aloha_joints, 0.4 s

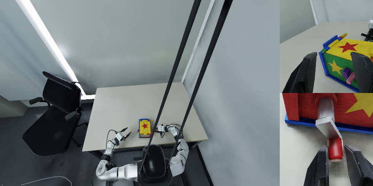R joints -48 -42 43 42 25 -21 60, 334 -95 28, 21 80 -56, 96 -8 25, 17. L joints -6 83 -19 -6 -67 -29 -36, 291 152 190, 60 -80 0, -78 -59 -21, 39. Camera -77 75 1094, 65 -4 -76, -9 -100 -2
[-0.106, 1.446, -0.334, -0.099, -1.173, -0.513, -0.622, 0.48, -0.830, -0.738, 0.748, 0.729, 0.434, -0.366, 1.042, 0.21]

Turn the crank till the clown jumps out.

[-0.106, 1.446, -0.334, -0.099, -1.173, -0.513, -0.622, 0.49, -0.759, -0.789, 0.756, 0.588, 0.436, -0.326, 0.981, 0.16]
